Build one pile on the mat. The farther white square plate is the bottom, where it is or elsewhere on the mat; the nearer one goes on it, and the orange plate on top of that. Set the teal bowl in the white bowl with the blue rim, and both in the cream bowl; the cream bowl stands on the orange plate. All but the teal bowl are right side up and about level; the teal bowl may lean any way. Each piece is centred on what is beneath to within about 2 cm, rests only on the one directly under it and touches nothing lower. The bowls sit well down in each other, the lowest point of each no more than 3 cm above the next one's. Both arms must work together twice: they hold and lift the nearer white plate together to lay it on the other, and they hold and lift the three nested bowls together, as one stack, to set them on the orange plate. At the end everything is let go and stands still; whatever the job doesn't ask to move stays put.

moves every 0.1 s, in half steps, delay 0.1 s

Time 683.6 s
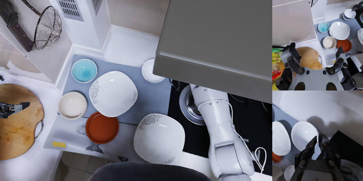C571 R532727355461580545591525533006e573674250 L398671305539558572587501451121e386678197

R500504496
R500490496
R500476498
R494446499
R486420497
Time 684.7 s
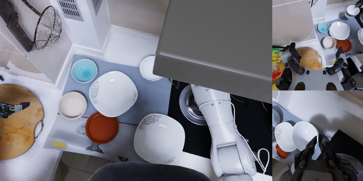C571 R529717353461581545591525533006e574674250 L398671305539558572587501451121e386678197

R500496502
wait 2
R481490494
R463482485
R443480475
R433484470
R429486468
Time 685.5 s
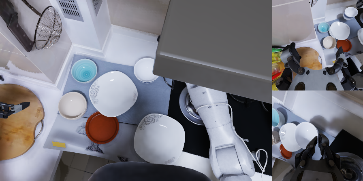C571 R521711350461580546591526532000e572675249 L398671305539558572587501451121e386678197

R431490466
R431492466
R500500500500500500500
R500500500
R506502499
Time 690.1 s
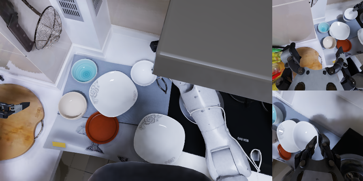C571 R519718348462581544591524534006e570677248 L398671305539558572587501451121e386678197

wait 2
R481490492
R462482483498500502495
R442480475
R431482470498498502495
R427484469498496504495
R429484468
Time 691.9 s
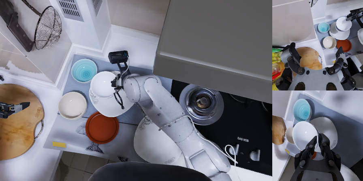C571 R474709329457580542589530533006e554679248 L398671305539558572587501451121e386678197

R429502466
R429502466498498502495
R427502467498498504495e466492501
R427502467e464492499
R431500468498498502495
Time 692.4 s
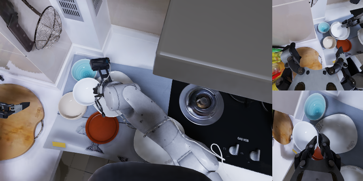C571 R457709321455579541589533532006e544678247 L398671305539558572587501451121e386678197

R429498468
R433510468
R437522470
R451536474498500502495
R464544479
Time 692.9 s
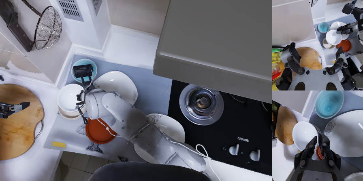C571 R442711315453579541588535532006e535677245 L398671305539558572587501451121e386678197

R481550486
R489550489
R495544492e502504496
R495538492e504502500
R502520500500500498519
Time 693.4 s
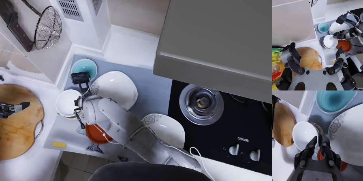C571 R439722313453579540587536532006e533679242 L398671305539558572587501451121e386678197

R502506502500500498519
R500498500500498500515
R502498498
R504466500
R506434501
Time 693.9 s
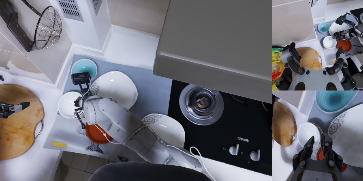C571 R440720313453579539587536532023e534679243 L398671305539558572587501451121e386678197

R500448504
R500484504
R504506500
R504506500
R502506500
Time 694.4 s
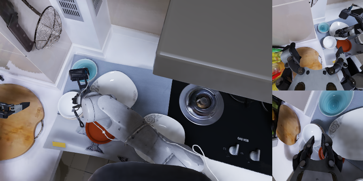C571 R440713314452578540587536533023e535677245 L398671305539558572587501451121e386678197

R500504498
hold
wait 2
R521502490498502500500 L512510505496498504460
R543502482496504502500 L525520508493498509460
R562502480497504506500 L537524511493500511460e473468488
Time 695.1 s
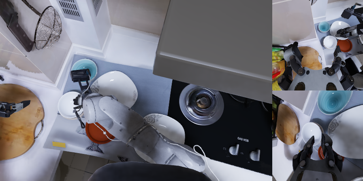C571 R444713312453579539587537531023e539679244 L400673306536561571588503453089e385677197

R568504480497504506500 L537524513491500513460e463454485
R572506477495506507500 L539536508487500515460
R570504476495506507500 L541534510489498513470
R570504476495504507500 L541532512489498513486e465456515
R570504478497504506500e546538458 L541528514491500513500e458444522
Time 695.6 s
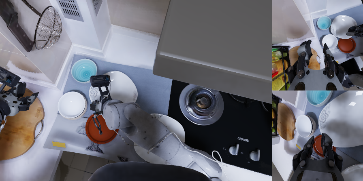C571 R460713305449578537586543526023e554688239 L409680310527569567589508456033e379669199

R570506478497506506500e542536452 L539534512487500515500
R566506474493506507500 L539536512487500515500
R568506474495506507500 L540530516489500515500
R570504478497506506500 L540530516491500515500
R570508476495504507500 L538528519491500515500
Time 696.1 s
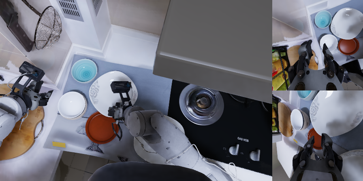C571 R476714299447576537585549521023e566694229 L418688314516578560589515456033e371657210

R570508476495504507500 L536530519489498515500e475406575
R570508476494506505500e541516448 L532528521489498515500e489426581
R570508476494506505500e541512446 L526530520490500517500
R570506476495506507500 L532526525491498513500
R570508476497504506500 L543524526491498511500
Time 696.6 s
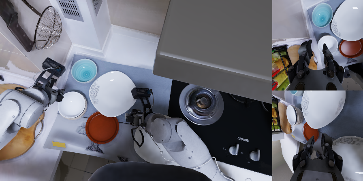C571 R493716293444575535582555515023e577697217 L425697319504585552587523457033e371649228

R570508476496504504500 L543524528491498511500
R570510476494506505500 L541524528491498511500e541520571
R570510476494506505500 L539526527491498511500e538506569
R570510476494506505500 L531526529491498513500
R570510476497506506500 L535528529489498513500
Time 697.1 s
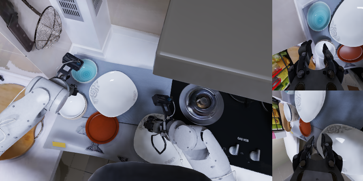C571 R509718286441574533580559509023e587696204 L434704325493589544586528457033e382657244

R572510475497506506500 L535528529489498513500
R572512473494506505500e547476447 L531524529491498515500
R570510476494506505500e546472450 L529524530491496515500
R572512475496506502500 L529526531491496513500
R570514476496506504500 L527524534491498513500
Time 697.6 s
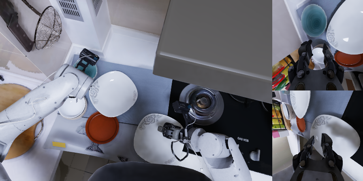C571 R526720280438571533576564504023e596692190 L442712332481592535583534456033e393652260

R570514474494504505500 L527526532489498515500e559470555
R570514476494506505500 L525524532489496515500e565472552
R566514476494506503500 L521520532493498513500
R558514479494504503500 L516516525495498509500
R545512484496504502500 L514514517495498507500
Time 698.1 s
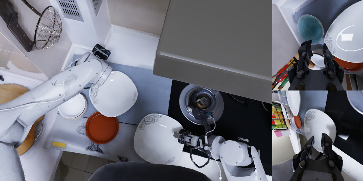C571 R541722274436570532573568499023e601687179 L448718339471592527581539455033e407647271

R537510487 L511510513497498506500e534476521
R529506489498502502500e516480482 L509508511497500506500e528470520
R525504492e517480488 L503502514499500506500
R524506494498502500500 L503502512
R518504494 L505504508
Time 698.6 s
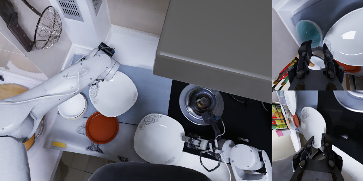C571 R548724272435569532572569496023e604684175 L450720341467591524579541455033e414644275

R512502497 L502502504e513474509
R510500497 L502504502498500502500e515468513
R510500497498500502500 L497498508501500506500
R512502497 L503500508
R512502497 L505504508498500502500
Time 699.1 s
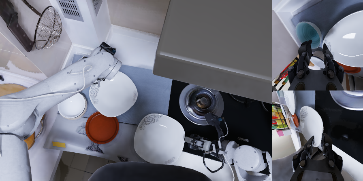C571 R550725271435569532571570495023e604683174 L451721342466591523579541455033e417640277

R510502497e512488495 L505504506e523480510
R506500499e510488497 L502502502e515480507
R506502499 L497494506
L498498504
hold
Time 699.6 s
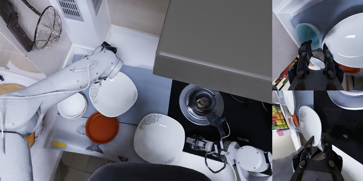C571 R551725270435569532571570495023e605681173 L451721343465591522579541454033e419639277

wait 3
L494518505498498500500
L487536507
L486542503
L488538501
L494524501498500498468
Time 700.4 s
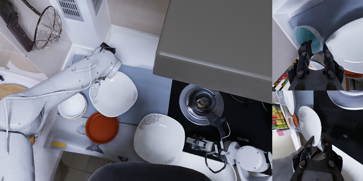C571 R551725270435569532571570495023e605681173 L449728345465591522579541455033e421641277

L496512496498500498468e504488504
L500504498498500500481e504484504
L496500500500500502491
L500500500500500500491
L498500500500500500491
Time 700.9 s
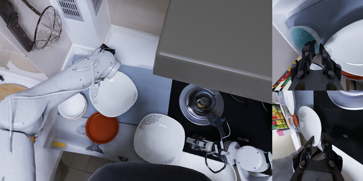C571 R551725270435569532571570495023e605681173 L449729345466591521579540454011e422640278

L500492498
L500484498
L500458500
L498440498
L497430492
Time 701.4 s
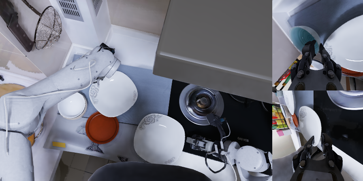C571 R551725270435569532571570495023e605681173 L448723343465591520579540454011e420637278

L497430484e474438496
L499456490e486454499
L496480502
hold
hold
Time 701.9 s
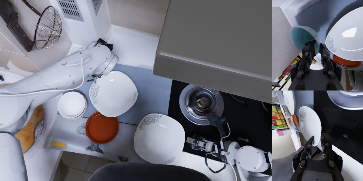C571 R551725270435569532571570495023e605681173 L448714341465592521579540454011e415629277

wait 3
L496492480500502500491
L491484463500504500491
L485478449500508502491
L485476443500508502491e458456482
L486480437500508502491e462452479
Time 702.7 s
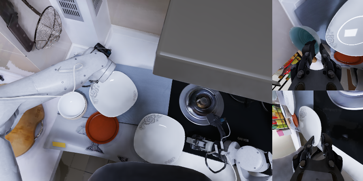C571 R551725270435569532571570495023e605681173 L446711332466591522577540451011e408625274

L483478441500510502491
L482482439500510502491
L482484437500508502491
L486490435500508502491e472464476
L484492435500508502491e476462476
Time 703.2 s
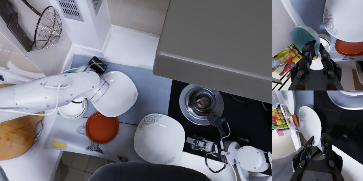C571 R551725270435569532571570495023e605681173 L442707316466591525573542446011e399617269

L482500439500508502491
L485510441500508502491
L487524451498506502491
L490534461498506500491
L494542474e504502504
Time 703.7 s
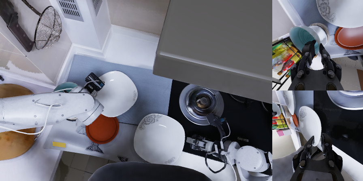C571 R551725270435569532571570495023e605681173 L439710303467590528569543442011e395614265

L496546480e513504511
L497540492
L498540496
L498536498
L498532498
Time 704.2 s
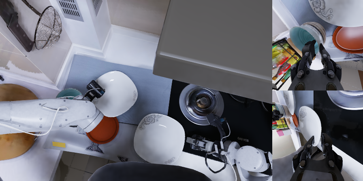C571 R551725270435569532571570495023e605681173 L438720301467591527569543441011e396617267

L500516498500500502515
L500502498500500502515
L502496500500500500512
L502496496
L505466493
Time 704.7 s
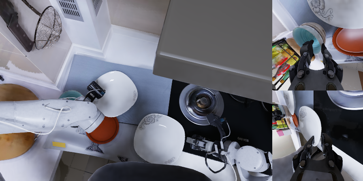C571 R551725270435569532571570495023e605681173 L438721301467590528569543442024e396617267

L505434493
L508450501
L504482502
hold
hold
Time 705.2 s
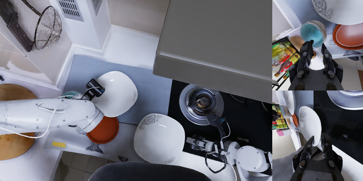C571 R551725270435569532571570495023e605681173 L439712300467590527569543442024e394614265

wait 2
L519506490501496488500
L540510480504490478500
L554514473505484469500
L560514470507484465500
L562514470507484465500
L561516468505484465500
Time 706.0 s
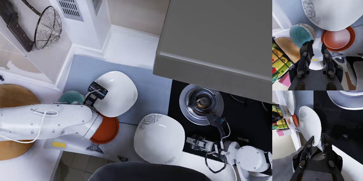C571 R551725270435569532571570495023e605681173 L452715295488594531585526454024e390621262

L561516468505484465500
L557516469503486462500
L532510479504488482500e532434523
L532510479505486484500e545426536
L539506486512484479500e530466523
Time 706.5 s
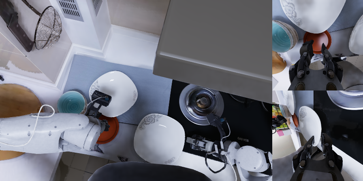C571 R551725270435569532571570495023e605681173 L466718289510594533594502465024e387627260

L550510477511480471500e502530504
L557516465505484467500
L559518464505484465500
L559518464505482465500
L557518465503484468500e508560499
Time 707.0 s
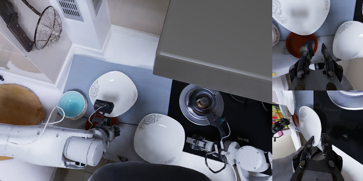C571 R551725270435569532571570495023e605681173 L480720284530584546595477480024e389634262

L549516467501488472500e515542507
L534512475502492480500
L528512479501492484500
L526510482501494486500
L523508486501494490500e519516510
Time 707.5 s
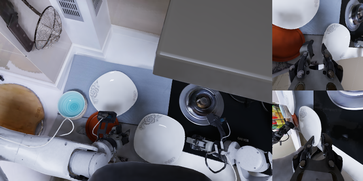C571 R551725270435569532571570495023e605681173 L490722279542575551590458488024e391644262

L517506490501496492500e519508512
L513506493501498494500
L506504497
L506504495502498496500
L510502497501498494500
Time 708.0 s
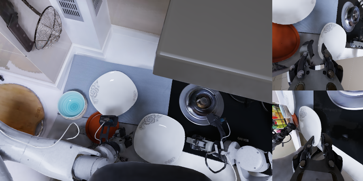C571 R551725270435569532571570495023e605681173 L493723277544572554588454490024e394647263

L509506493499498494500e515502511
L510504495502496496500e517502512
L508504497502498498500
L506504497
hold
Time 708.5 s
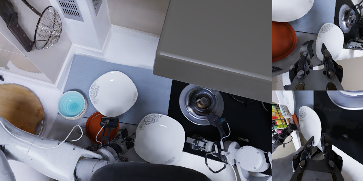C571 R551725270435569532571570495023e605681173 L495723276546570555586450491024e396648264

hold
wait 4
R494514499500502502500 L506516497
R488530497 L512532497
R479540494 L514540497500498500500
R474538496 L514540499
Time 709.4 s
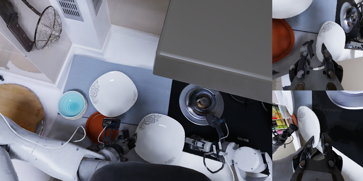C571 R550730270435569533571570495023e604682173 L497728276546570555586450492024e399651265

R476528500 L514534497
R478520502 L512528499
R488510503500500500477 L506516499500500500476
R492504501498500502477 L502506500500500500476
R498500502500500500488 L500502500500500500488
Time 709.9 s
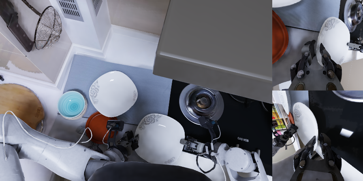C571 R546734270434568532571571494008e602684173 L500733275546569555586449492011e402655266

R500502502500500500493 L496504500500500502491
R500502500500500500493 L496504500500500502491
R500502500500500500493 L496504500500500502491
R500490500 L496492500
R500476500 L496478500
R495448509 L491452507
R491428517 L488430517
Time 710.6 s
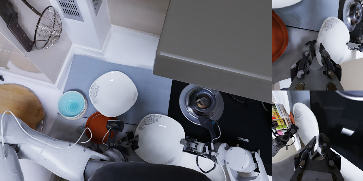C571 R545730270434569531570571492008e602684174 L499730275546570554586450492011e401654266

R493448517 L491450517
R501476510 L497480510
R502494502 L498496502
R502494502 L498496502
R500494502 L498498502
R500494502 L498498504
R500496502 L498498504
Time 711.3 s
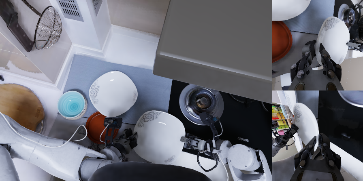C571 R544724271434568532570571494008e603684176 L498724277546570555586450492011e398649265

L498498502
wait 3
R487496513500504500493 L484496520500502500491
R472492525500506500493 L471492537500504500491
R459488536502508500493 L458488550502506500491
R455488540502508500493 L455488556502508500491
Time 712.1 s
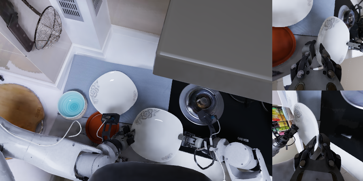C571 R540723275436569534570570491008e602686179 L494722282548570553585449489011e393643263

R452488543502508500493 L451488559502508502491
R452488543502510500493 L451490561502506502491
R451490541500510500493 L451492561502506502491
R449492541500508502493 L451492561502506502491e465476465
R450494543502508502494 L451494563502506502491e467484465
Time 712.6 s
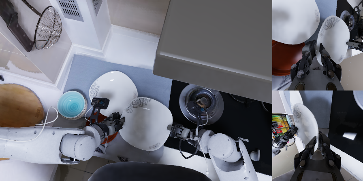C571 R528720285439569539570570485008e596692189 L483720295552570548584450482010e384632257

R449494541502508502494 L451496563502506500491
R449494541500508502494 L451496563502508500491
R448496541500508500494 L450496563502508502491
R448498541500508500494 L450496563502506502491
R447498539500508502494e441522536 L451498563502506502491
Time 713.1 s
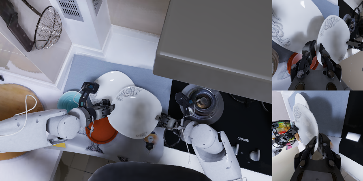C571 R516720295442569544568570480008e586697199 L472719308557570543582449475010e379629251

R447498539500508502494e435522532 L451498563504506502491
R445498539500510502494 L450498563504506502491e495504494
R443498539500510502494 L450498563502506502491e498508496
R445498539500508500494 L451498563502506502491
R445500537498508500494 L451500563502506502491
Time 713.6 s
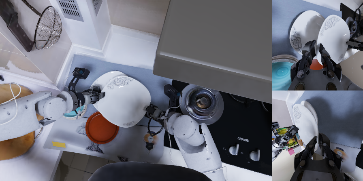C571 R505719305446568549566571475007e573701207 L461719322560570539580449469010e379628251

R445502537498508500494e428506527 L453502562502508502491
R449512535500506502494e425506515 L457512556502506502491
R453522530498506502494 L461522552502506502491
R465534517 L471534537
R475542510498502500494 L478540526
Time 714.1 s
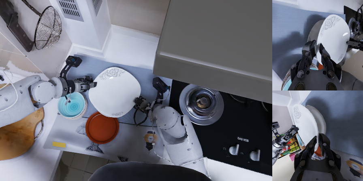C571 R495723314449568553565571471007e560702211 L452723333562570536578449463010e382630255

R484540501e462506481 L487538515
R489536495e466506479 L493534507e509526505
R491518493498502502514 L496516504500500502514e500518500
R493502495498500502514 L496500504500500502511
R494494497498500502511 L498492504502500500508
